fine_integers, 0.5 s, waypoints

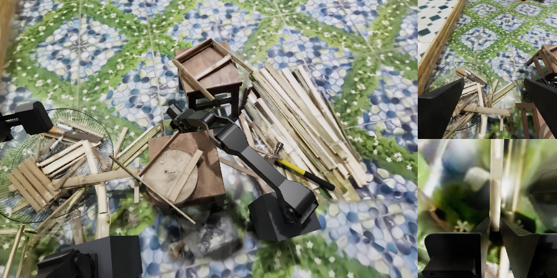R 449 -53 15, 12 6 -99, 47 -88 0, 11. L 351 314 568, 76 1 -65, 0 -100 -1, 86. Camera 0 -46 1007, 38 -10 -92, -25 -97 0
44879,-5319,1472,-30132,-7499,-2106,1143,35062,31399,56844,-28401,43,-13128,8600

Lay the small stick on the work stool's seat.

42882,-2259,18928,-28301,-4916,682,0,35054,31394,56825,-28393,55,-13140,8600
